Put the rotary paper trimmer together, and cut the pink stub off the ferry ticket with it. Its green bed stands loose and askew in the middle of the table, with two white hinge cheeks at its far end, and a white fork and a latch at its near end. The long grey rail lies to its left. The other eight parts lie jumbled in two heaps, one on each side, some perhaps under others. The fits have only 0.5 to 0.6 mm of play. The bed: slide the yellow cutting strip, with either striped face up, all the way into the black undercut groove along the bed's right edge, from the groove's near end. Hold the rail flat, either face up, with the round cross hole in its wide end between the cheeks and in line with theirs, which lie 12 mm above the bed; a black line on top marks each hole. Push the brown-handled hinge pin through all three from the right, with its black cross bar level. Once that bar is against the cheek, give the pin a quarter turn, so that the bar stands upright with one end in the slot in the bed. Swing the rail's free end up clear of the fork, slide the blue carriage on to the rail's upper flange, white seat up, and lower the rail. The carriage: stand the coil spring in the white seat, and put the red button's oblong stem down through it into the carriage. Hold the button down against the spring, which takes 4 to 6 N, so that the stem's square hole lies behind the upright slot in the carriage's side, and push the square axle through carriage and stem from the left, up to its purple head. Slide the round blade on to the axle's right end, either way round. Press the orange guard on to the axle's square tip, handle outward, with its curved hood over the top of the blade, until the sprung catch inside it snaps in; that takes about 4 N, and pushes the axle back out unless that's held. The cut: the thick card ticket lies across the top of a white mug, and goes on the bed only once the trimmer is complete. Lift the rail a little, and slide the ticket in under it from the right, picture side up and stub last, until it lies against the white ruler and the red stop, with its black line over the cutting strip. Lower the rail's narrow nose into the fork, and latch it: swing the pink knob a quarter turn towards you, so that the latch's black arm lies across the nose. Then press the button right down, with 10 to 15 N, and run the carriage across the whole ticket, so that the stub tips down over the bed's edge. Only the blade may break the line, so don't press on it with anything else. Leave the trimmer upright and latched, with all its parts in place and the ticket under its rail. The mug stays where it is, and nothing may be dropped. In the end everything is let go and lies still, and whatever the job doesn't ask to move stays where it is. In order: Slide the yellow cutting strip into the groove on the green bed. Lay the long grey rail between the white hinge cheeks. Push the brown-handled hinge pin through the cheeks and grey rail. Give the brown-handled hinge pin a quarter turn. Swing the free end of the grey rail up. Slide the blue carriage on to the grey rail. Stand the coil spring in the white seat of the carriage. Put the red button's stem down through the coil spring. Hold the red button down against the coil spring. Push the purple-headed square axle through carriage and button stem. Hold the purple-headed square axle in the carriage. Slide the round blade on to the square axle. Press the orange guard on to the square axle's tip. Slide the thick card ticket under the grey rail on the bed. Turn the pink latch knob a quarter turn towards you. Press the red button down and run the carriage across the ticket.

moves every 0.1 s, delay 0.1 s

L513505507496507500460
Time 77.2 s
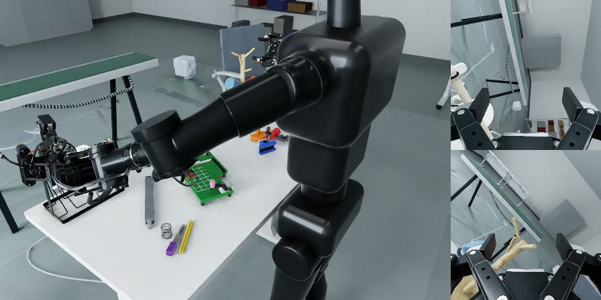C531 R531595619411503546529427562087e629575548 L378609451439509579506401515088e472576383

L525510513492514500460
L529510515491515501460
L528508515491515501478
L529509515491516500490
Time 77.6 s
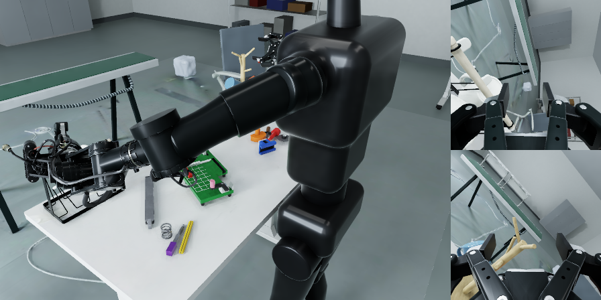C531 R531595619411503546529427562087e629575548 L389614456454518587510404525041e472574382

L528508514491515501500
L528509512490515501500
L529509512490516501500
L529509510491515502500
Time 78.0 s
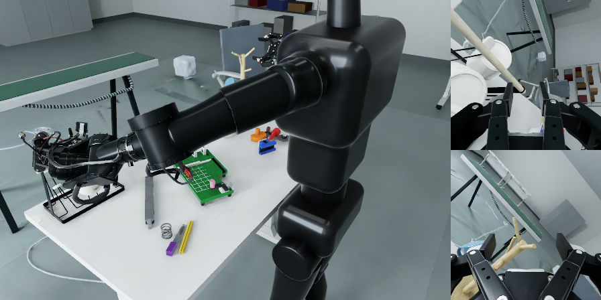C531 R531595619411503546529427562087e629575548 L402619461475531592517408536035e471571382

L529510508491515503500
L531511505490515503500
L529510504490515503500
L530510502490515503500e500496498
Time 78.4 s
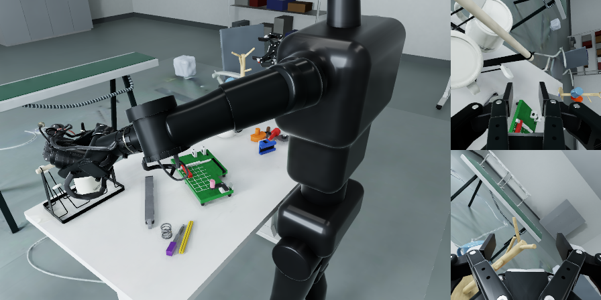C531 R531595619411503546529427562087e629575548 L415625463494545589530415544035e470568383

L530511503490515503500e500496497
L529511501490514503500
L529511500490514504500
L528511497490514504500
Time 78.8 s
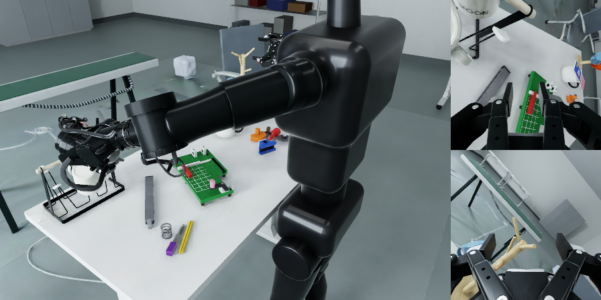C531 R531595619411503546529427562087e629575548 L428630462511558581544424548035e469566383

L527512495490515505500
L527511494490515505500
L527510494490514505500
L525511492490514506500
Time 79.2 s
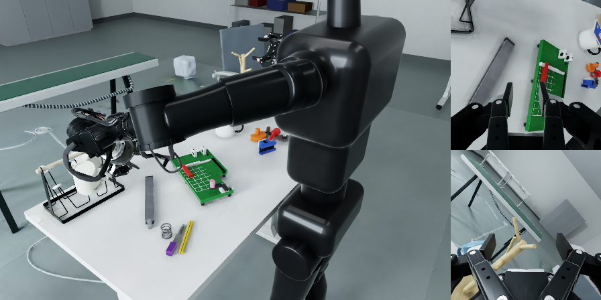C531 R531595619411503546529427562087e629575548 L439636459522571567560436548035e469563382

L525511491490515506500
L524510491491514506500
L523510491491514506500
L522510489491514507500e498486504
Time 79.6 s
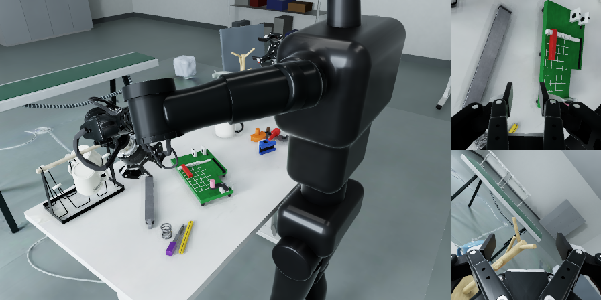C531 R531595619411503546529427562087e629575548 L450642455528582551575449542035e469559382

L521509488491515507500e498484504
L519508488491515507500
L519508489491514508500
L520509488491515508500
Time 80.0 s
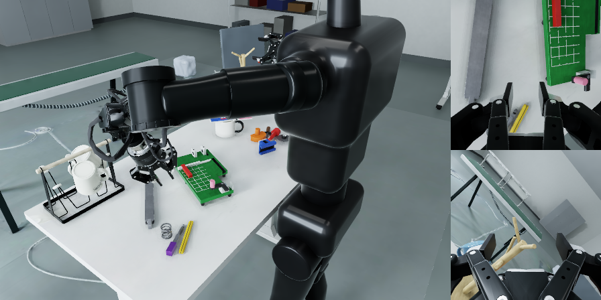C531 R531595619411503546529427562087e629575548 L458646449527590533587463531035e468555383

L519508487492515507500
L517508488493514508500e498487507
L517507488493515508500e498486509
L516505489493516508500
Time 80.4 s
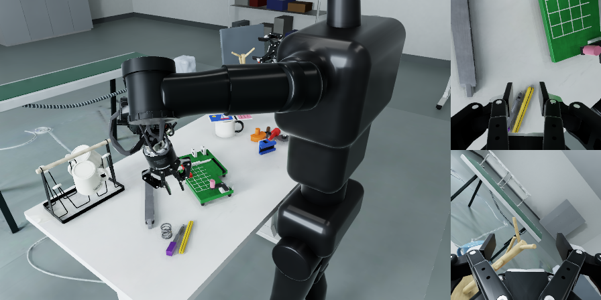C531 R531595619411503546529427562087e629575548 L465650443521596517596476515035e468552385

L516506490493515509500
L516507488493515509500
L517507488493516508500e498491514
L511511493496511505500e497493517
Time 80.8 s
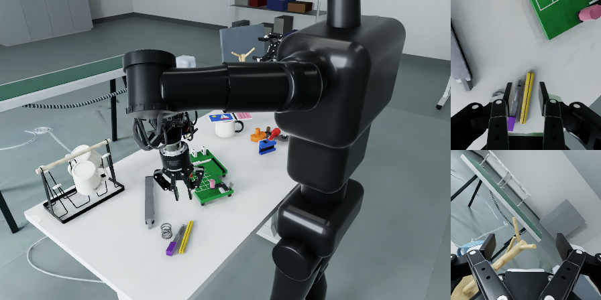C531 R531595619411503546529427562087e629575548 L470653437510599503599490495035e467550387

L505513499499506502500
L502513499499502501500
L503511498498502501500
L503509498e499498512
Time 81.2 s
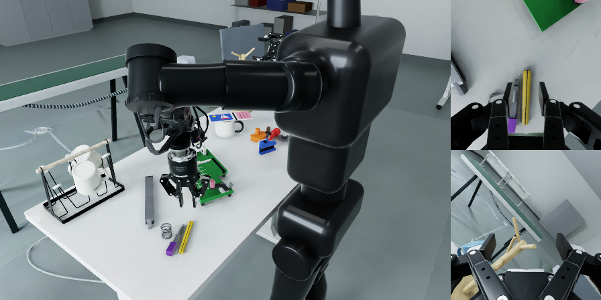C531 R531595619411503546529427562087e629575548 L472657436506600500599494488035e467549392

L502508498e499496512
L499506500500502502500
L500506501
L502507499499501501500
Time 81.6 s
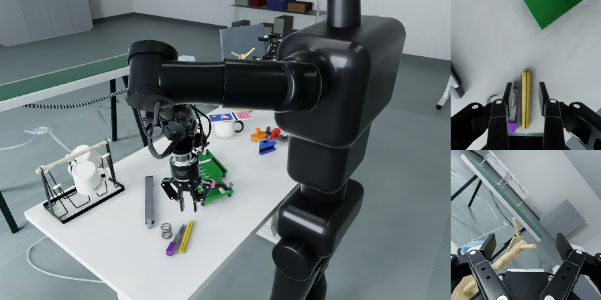C531 R531595619411503546529427562087e629575548 L473661436505600499599495486035e466549396

L502506498
L502503499e500497507
Le500496506
L498499502
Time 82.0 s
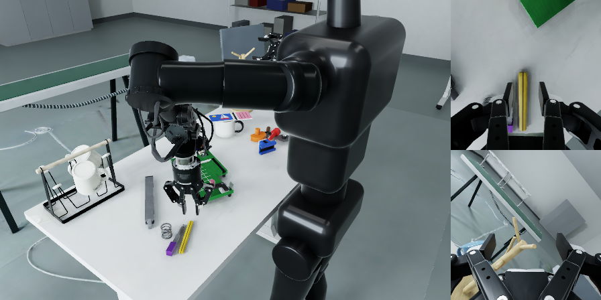C531 R531595619411503546529427562087e629575548 L474663435505600498599495485035e466550397

L499499501
hold
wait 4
L500507500
L500513501
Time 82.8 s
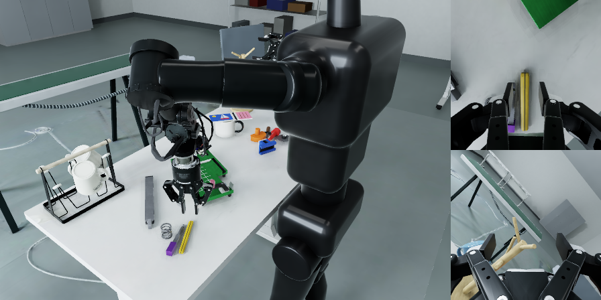C531 R531595619411503546529427562087e629575548 L473663435504600498599496485035e466550398

L501515499
L501509499
L501507499
L501508500
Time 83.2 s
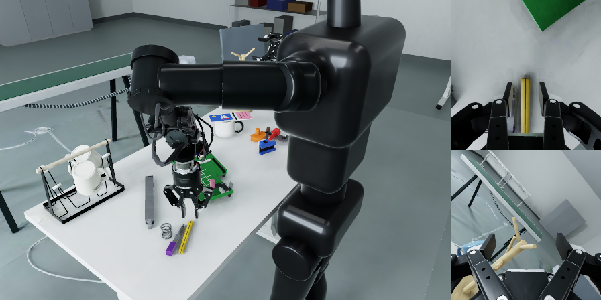C531 R531595619411503546529427562087e629575548 L473667436504600498599496485035e466553400

L501509499
L501508499
L501508499
L500508499
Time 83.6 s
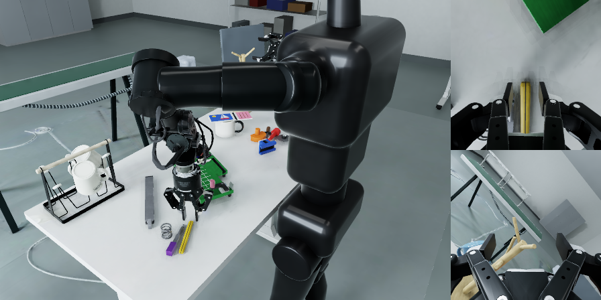C531 R531595619411503546529427562087e629575548 L473670436504600498599496485035e466554401

L500505499
L501502499
L502501499
L501501499
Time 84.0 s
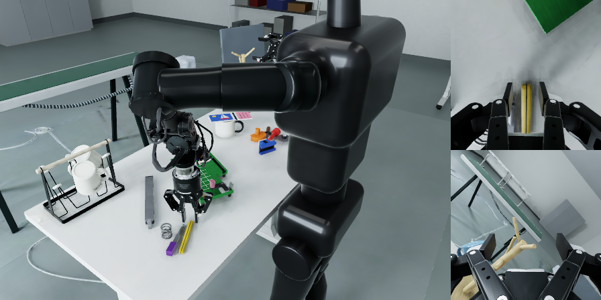C531 R531595619411503546529427562087e629575548 L473672436504600498599496485035e466556401

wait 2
L501501500
L501502500
L500502500
L499502500
L499502500
L500502500
